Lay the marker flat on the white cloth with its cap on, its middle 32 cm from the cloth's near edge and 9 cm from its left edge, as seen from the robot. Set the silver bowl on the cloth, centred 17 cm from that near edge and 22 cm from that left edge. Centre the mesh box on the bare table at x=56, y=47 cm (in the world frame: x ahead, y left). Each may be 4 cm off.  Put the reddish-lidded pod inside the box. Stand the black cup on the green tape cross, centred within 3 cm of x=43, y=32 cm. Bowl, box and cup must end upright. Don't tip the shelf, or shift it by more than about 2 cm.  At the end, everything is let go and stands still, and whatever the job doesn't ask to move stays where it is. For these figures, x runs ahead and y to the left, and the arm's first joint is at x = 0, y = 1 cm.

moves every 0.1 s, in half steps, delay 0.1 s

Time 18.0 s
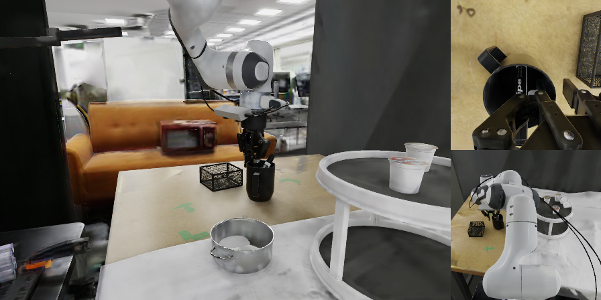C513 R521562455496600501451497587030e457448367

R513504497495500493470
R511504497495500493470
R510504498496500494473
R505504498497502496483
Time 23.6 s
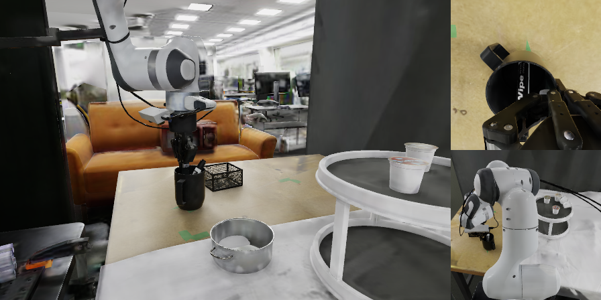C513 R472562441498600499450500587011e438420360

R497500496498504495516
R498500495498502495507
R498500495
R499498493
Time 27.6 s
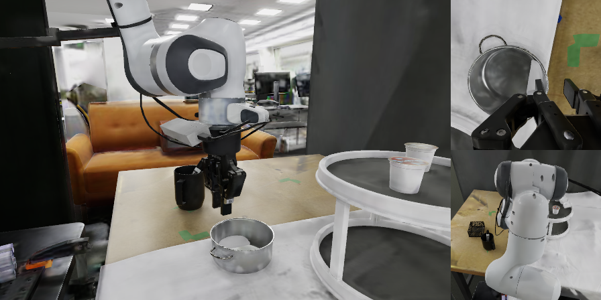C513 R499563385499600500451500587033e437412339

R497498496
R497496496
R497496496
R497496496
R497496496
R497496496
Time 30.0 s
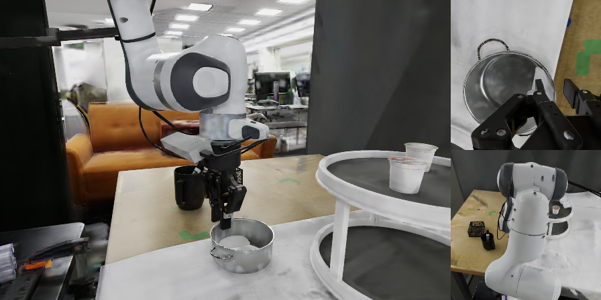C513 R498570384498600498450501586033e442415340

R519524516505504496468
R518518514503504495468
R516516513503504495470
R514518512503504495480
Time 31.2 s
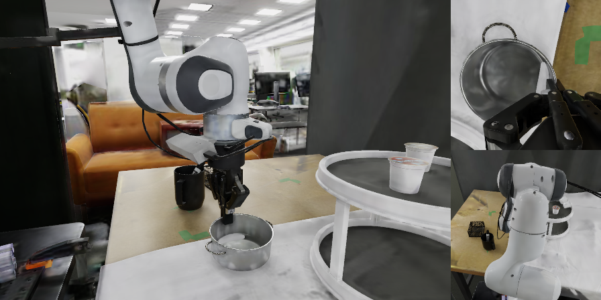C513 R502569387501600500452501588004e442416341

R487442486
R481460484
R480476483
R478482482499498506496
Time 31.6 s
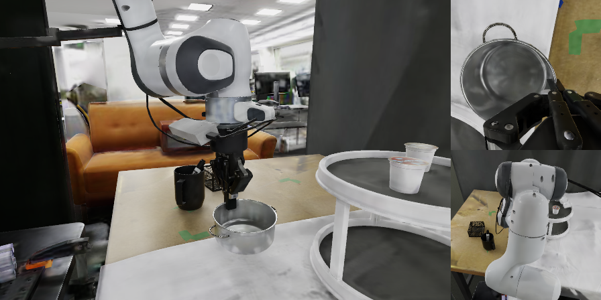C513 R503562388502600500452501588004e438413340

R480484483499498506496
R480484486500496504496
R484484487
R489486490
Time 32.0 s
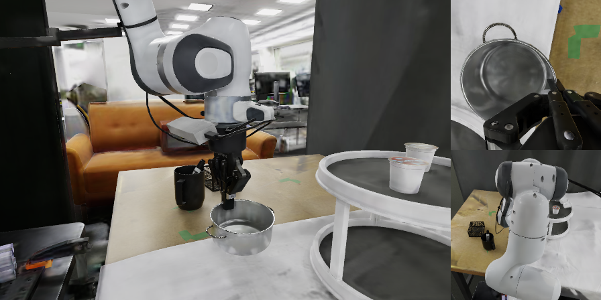C513 R501562386500600500452500588004e438412339

R494490495
R498496499
hold
R501504503
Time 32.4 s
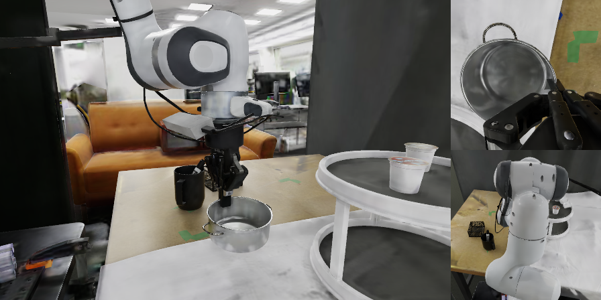C513 R500560385500600500451500587004e435411338

R504504502
R504504502
R504504502
R504504502
R504504502
R504504502
R504504502
R504504502
R503504504
R503502504
R504502505
R505500503
R505500503
R504500502
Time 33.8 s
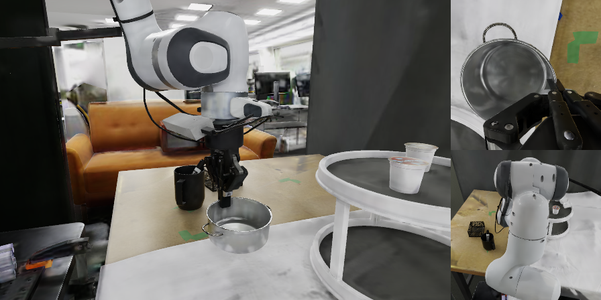C513 R500560385500600500451500587004e436411338

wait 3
R498500481498504499496
R497500462498508499496
R493500427496514498496
R485498398496520498496
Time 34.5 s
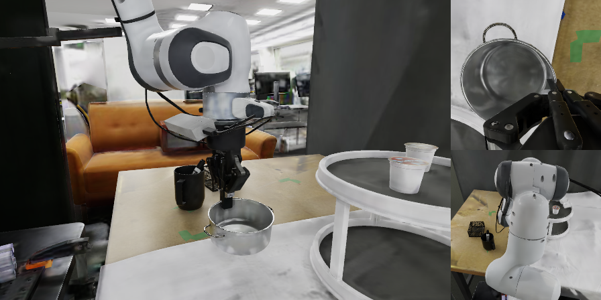C513 R501560383500600500452500588004e436411338

R478496367495524497496
R474492349496526495496
R470494348494526495496
R468500351494524495496
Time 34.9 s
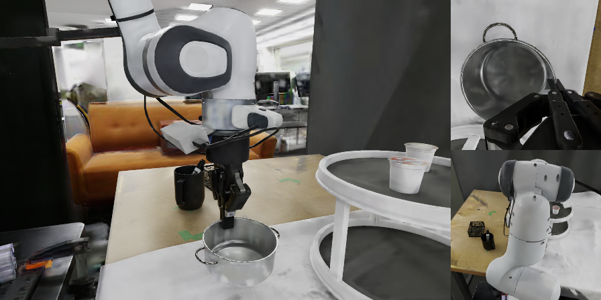C513 R501562365499600497464502593004e435410334

R469516376496520495496
R473530399496516495496
R478540437497508496496
R483550467497504496497
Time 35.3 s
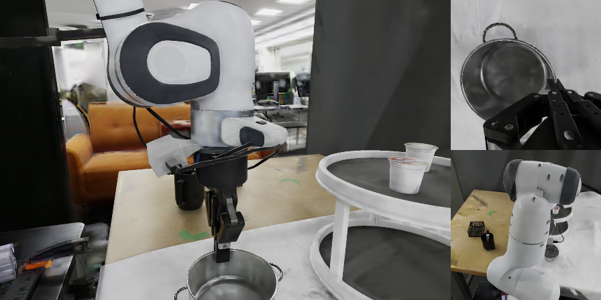C513 R498566346499600495474504596004e434409329

R488548492
R489546503
R494530508
R496518507
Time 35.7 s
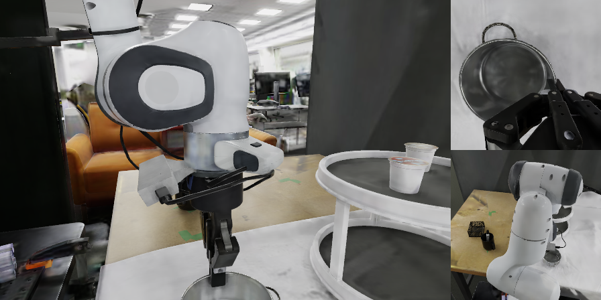C513 R497572343500600495475505597004e438411329

R495514504501502498531
R495514504501502498531
R495514504500502500529
R495510504500502500519
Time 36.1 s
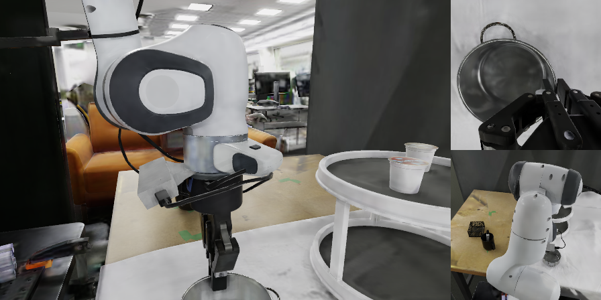C513 R497573343500600495475505597020e439412329

R498504504498502499510
hold
hold
hold
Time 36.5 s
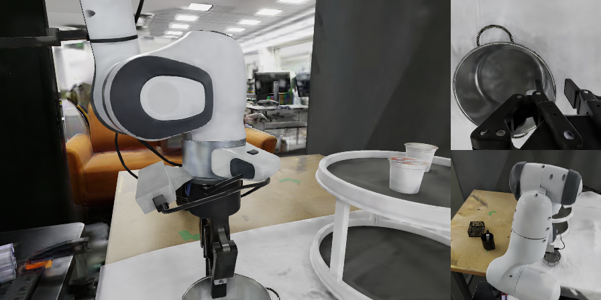C513 R496574343500600495476505597034e440413329

hold
hold
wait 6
R498476499
R498454499
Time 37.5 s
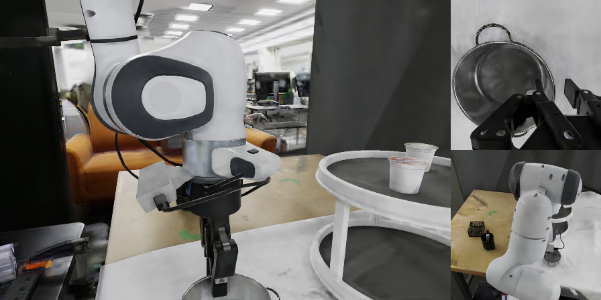C513 R497574343501600494476506597034e440412330

R507416499
R510386498
R535362498501498503540
R557352498503498504540
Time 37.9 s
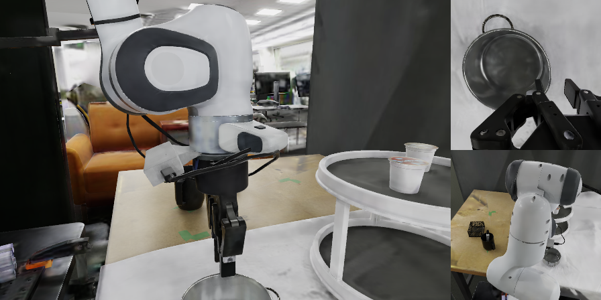C513 R500564344502600495477506597035e433408329

R582356502503496504540
R600368506504496506530
R613384511505496507521
R622396515507496508511
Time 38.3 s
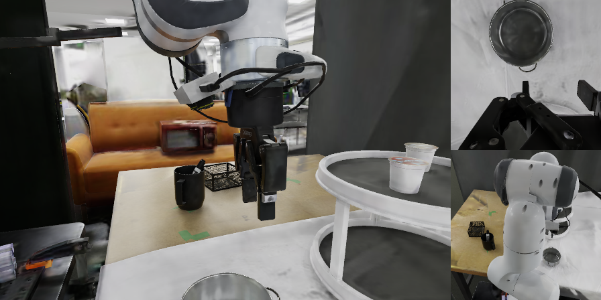C513 R513542344504600494478507597070e422403329

R631408520509496509500
R637416523509494509500
R645426525511494510500
R651434526512494513500
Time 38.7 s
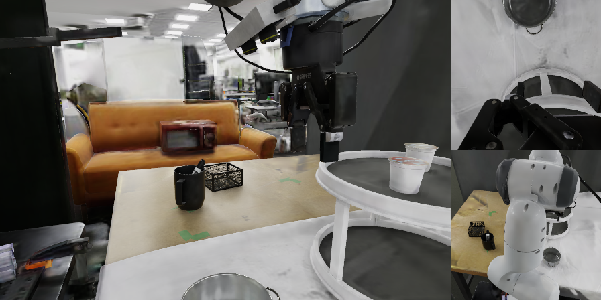C513 R532524345505600494478507597076e425404329

R654448525512496513500
R655460526512496511500
R638494525512494511500
R620524525511494510500
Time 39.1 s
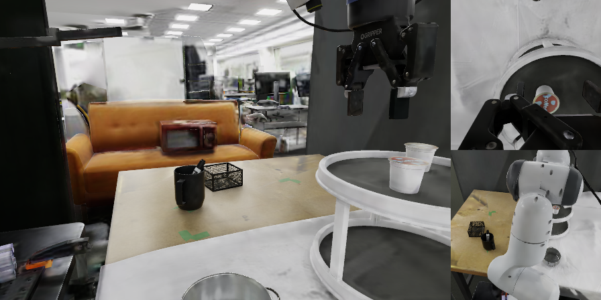C513 R553512346504600495479505598076e437410328

R585552523508492511500
R555566519506492510500
R531554514504492509500
R516536508504492506500
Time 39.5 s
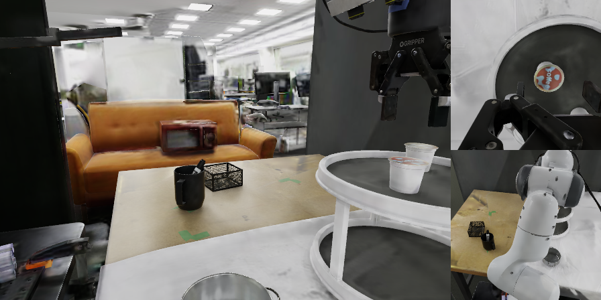C513 R565516349502600498479502598076e448419328

R507518504504494506500
R503510504502494505500
R501510503502494505500
R498512504504494506500
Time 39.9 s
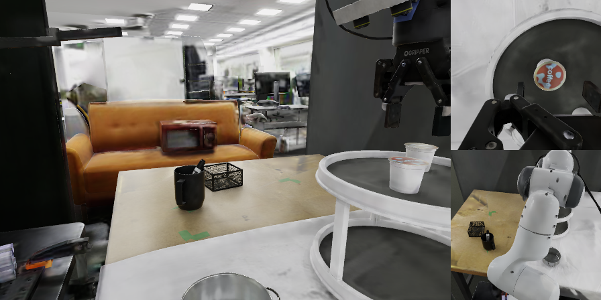C513 R566518349502600498478502598076e451421328

R499514502502494505500
R501512503503496504500
R501506503
R500502504
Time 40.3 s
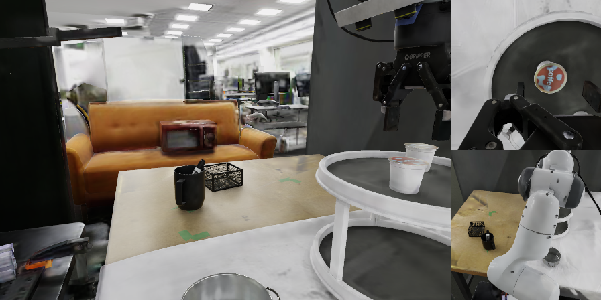C513 R566519349500600498476502597076e452422328

R498498504
R498496504
R496496503
R496498503
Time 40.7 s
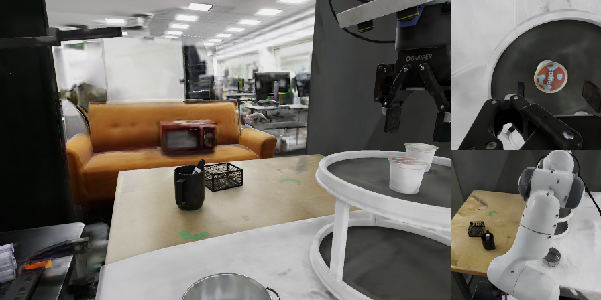C513 R567519349500600499476501597076e452423328

R496498503
R497498501
hold
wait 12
R496522500
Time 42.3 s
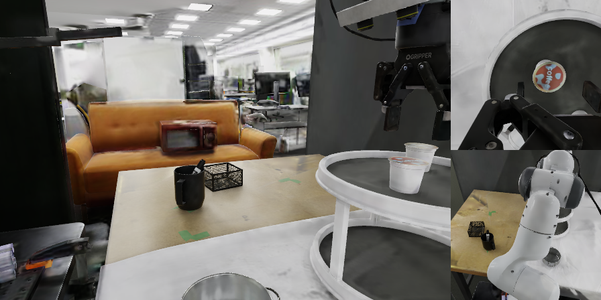C513 R566519350499600500476500597076e452423328

R496542500
R497560501
R504572502
R513568502
R518562500
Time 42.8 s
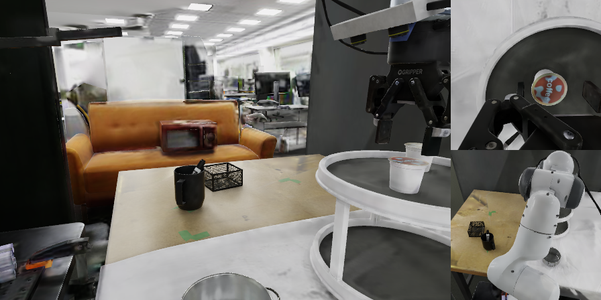C513 R564525350497600500476500597076e453423328

R521544499
R521528498499500493500
R521516498499500493500
R520512497499500493500
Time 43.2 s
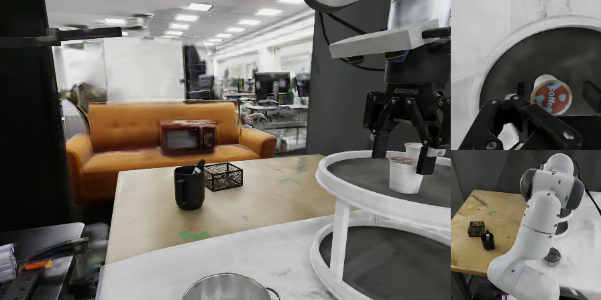C513 R564531350496600500476499597076e454425328

R520512497499500493460
R520512497499500493460
R515512497498500495460
R511512497499500497460
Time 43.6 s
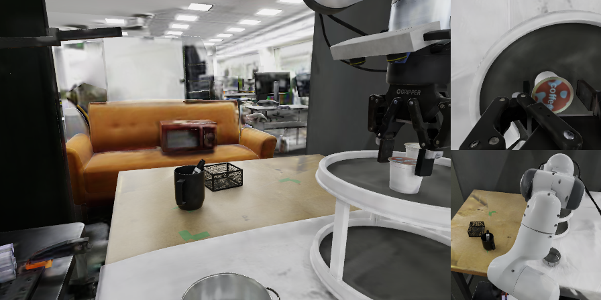C513 R565531350498600501476499597058e454425327

R506508496498500499460
R505506496498500499460
R505488496498500499460
R504470497498500499460
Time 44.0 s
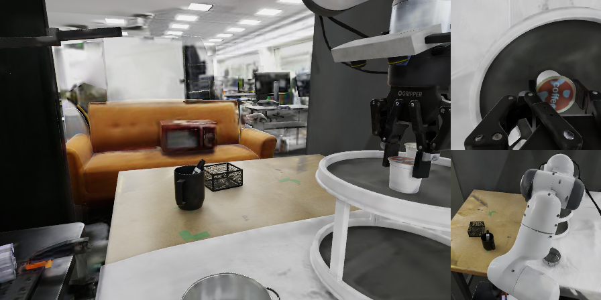C513 R566531350499600501476499597050e455425327

R504442497
R503414499
R496406498
R489410499
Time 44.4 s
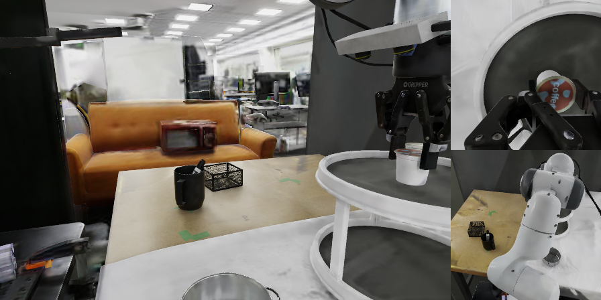C513 R568527350502600501476500597050e454424327

R484436501499500506490
R483460503499500506490
R484476505501500507490
R484484505501500507490
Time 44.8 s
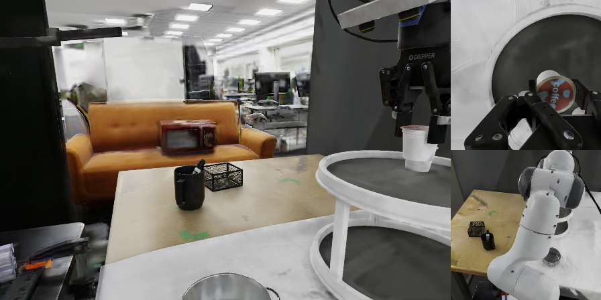C513 R568519349502600500476501597050e452422328

R484484505501500507490
R484484505501500507490
R487482507
R492484507
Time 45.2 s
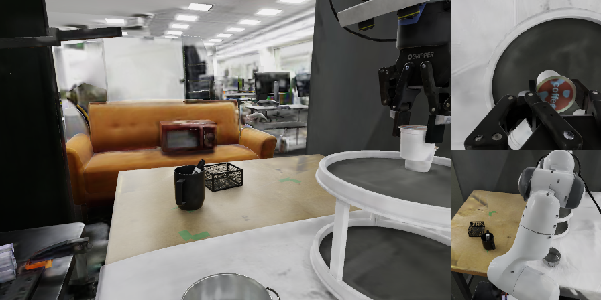C513 R567519349500600499476501597050e452422328

R494490508
R497496505
hold
hold
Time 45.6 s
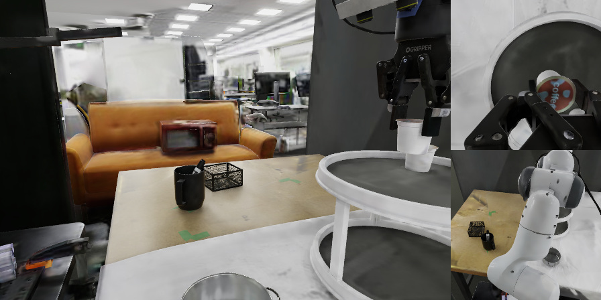C513 R566517350499600500476500597050e451422328

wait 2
R495488511
R488474523500498500490
R467474560500496500490
R449480591498494499490
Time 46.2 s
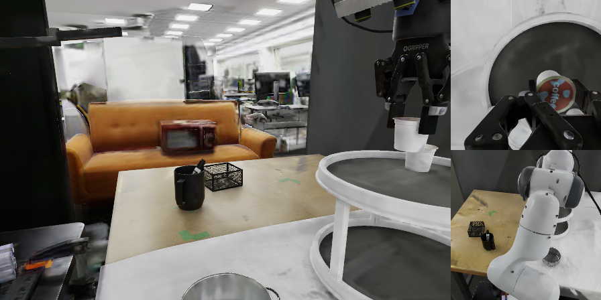C513 R565516352499600500475499597050e451421329

R428500623498494499490
R413522640498496499490
R408536644496498498490
R411544643497498496490
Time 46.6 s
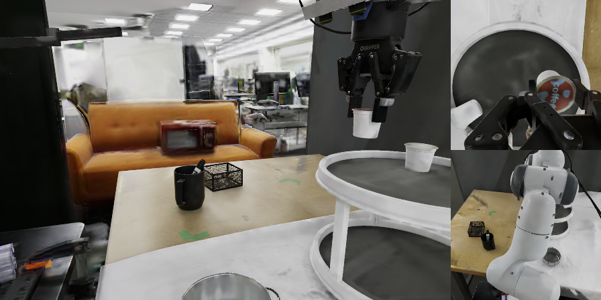C513 R556515371497600501469498595050e447419333

R414548638498498495490
R417548635497498492490
R421548633497498492490
R423546633497498489490
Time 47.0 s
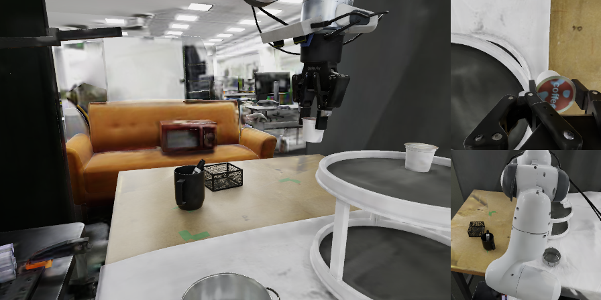C513 R542522395495600501465497594050e445417340

R426546635497496489490
R429548639498496490490
R432550642498496490490
R435554644500498491490
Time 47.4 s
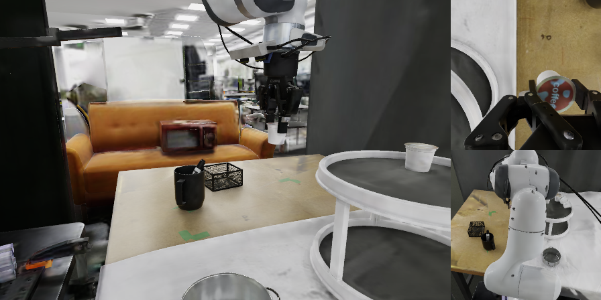C513 R528527416496600500461498592050e443418347

R438556648499498493490
R440556651499498493490
R444556658502496492490
R447556661502496492490
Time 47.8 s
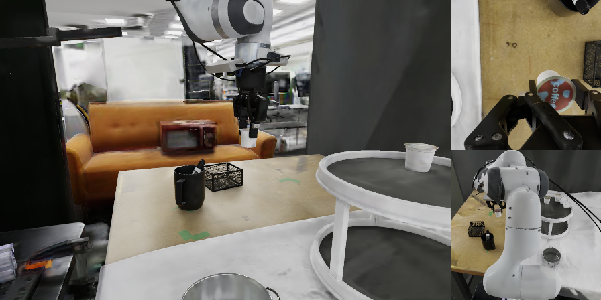C513 R514534438496600499457500590050e443422356

R448560662502496492490
R450564663502498492490
R458572647501500494490
R466578628501500494490
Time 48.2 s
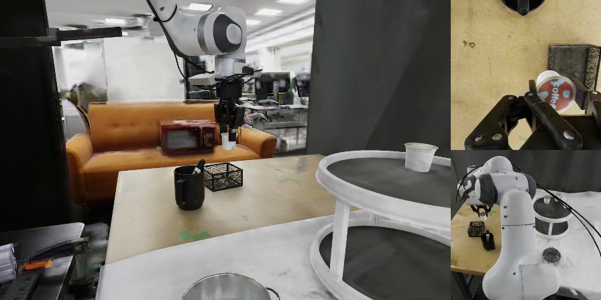C513 R502541460497600499452499588050e443430367

R486576589
R504572558498504495490
R518550531498506495490
R525528517499506493490
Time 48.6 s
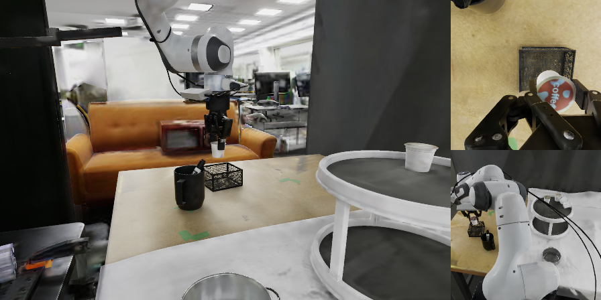C513 R495551473497600499450499587050e444440375

R524514510499506493490
R520506508499506493490
R515504506499504493490
R513506505498504495490
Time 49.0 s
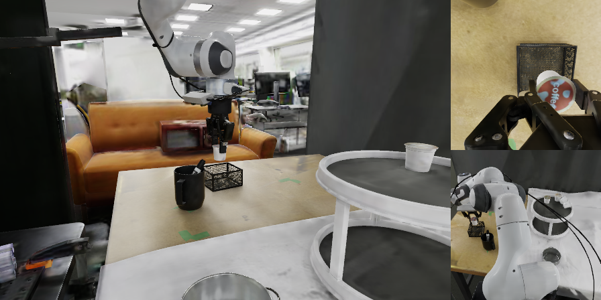C513 R497553475497600500451499587050e445442377

R510508503498504495490
R507508504
R504506502
hold
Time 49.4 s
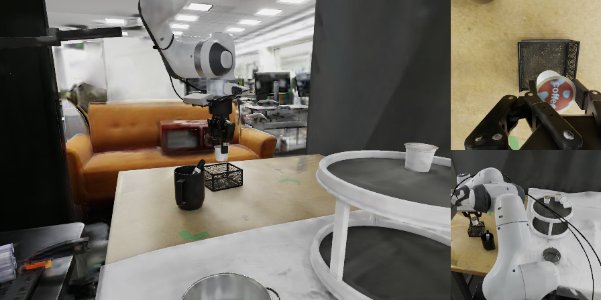C513 R498554475499600499452501588050e445443377

hold
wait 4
R500522500
R502544501
R501570503
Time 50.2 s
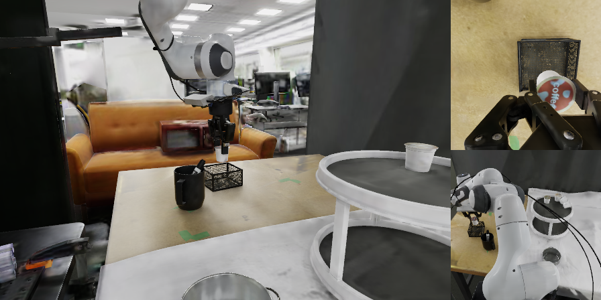C513 R498555475500600499453501588050e445444378

R502588505
R503592508
R503586511
R505568512
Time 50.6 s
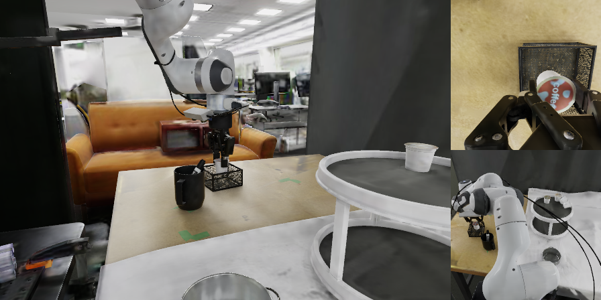C513 R498566474499600498452502588050e447449380

R504552513
R505530512
R505514512
R506504510504500500514
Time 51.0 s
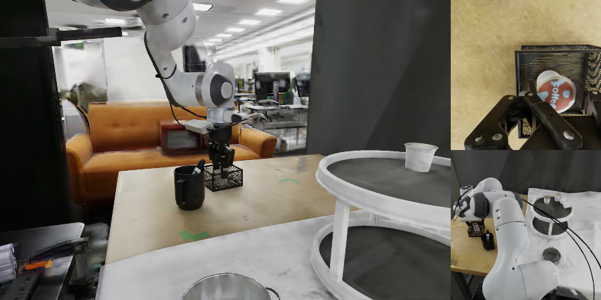C513 R498574474499600498452501588050e448455381

R504506506503500499511
R504506506503500499511
R502506505503500499505
R502504505
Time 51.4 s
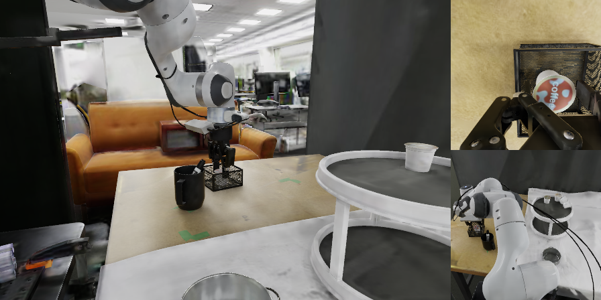C513 R498574475499600499452501588061e448455382

R501504503
hold
hold
hold
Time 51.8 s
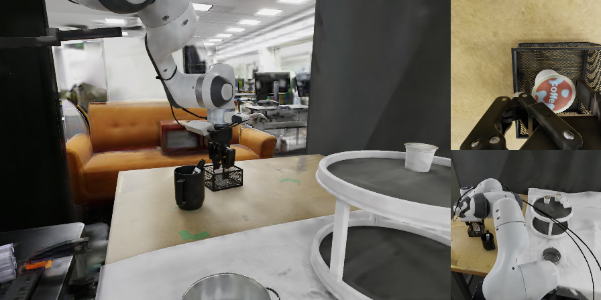C513 R499575475499600499453500588061e448455382

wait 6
R500476500
R500454500
R498412495
R493376487
R476348459499500502477
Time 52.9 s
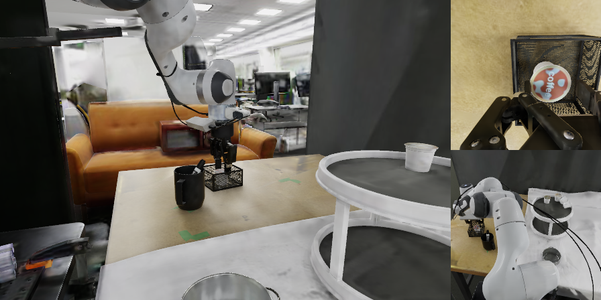C513 R501570477502600501453500588061e447452381

R459334427499500502477
R438350380500502500480
R424372342499502497490
R411408315501502494500
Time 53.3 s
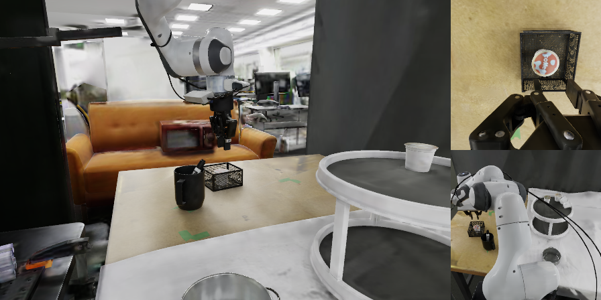C513 R500548473505600503452499588038e443437374

R403436300503504490500
R402472306504504493500
R402500315504504493500
R421522361
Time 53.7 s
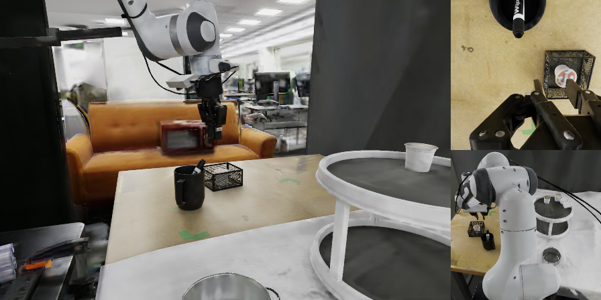C513 R493539452511599506453500588038e433417360

R440532402
R460522441
R477510466
R489498478
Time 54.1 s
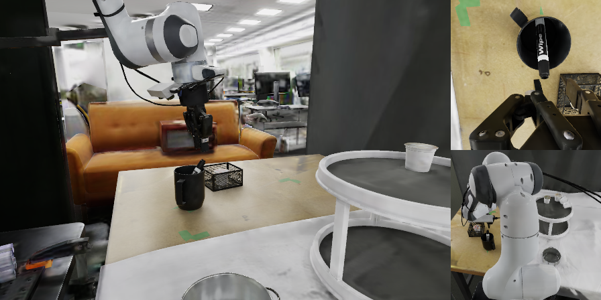C513 R485544439512599506453500588038e427411354

R493492483
R494490486
R494492490
R493494496
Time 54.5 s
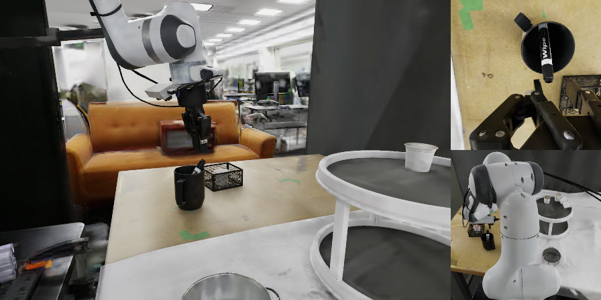C513 R485543437512599507454500589038e426410353

R495498502
R496502503
R498504504
R501504503
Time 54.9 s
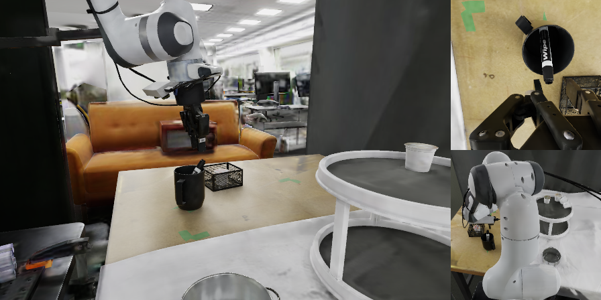C513 R484542436513599507454500589038e425409352

R503502504
R502502505
R500502504
R500502504
R502502505
R503502504
R503504504
R503504504
R503502504
R503502504
R503500504
hold
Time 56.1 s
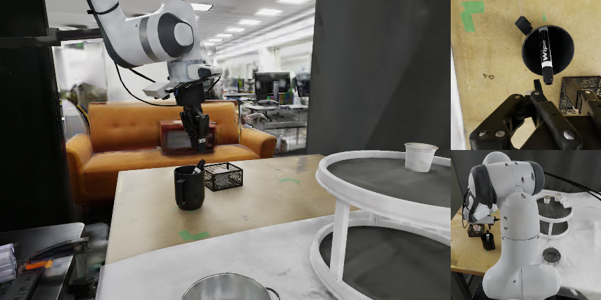C513 R484543436512599507454500589038e425409352

hold
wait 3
R502518501498498499500
R504536500
R508552502
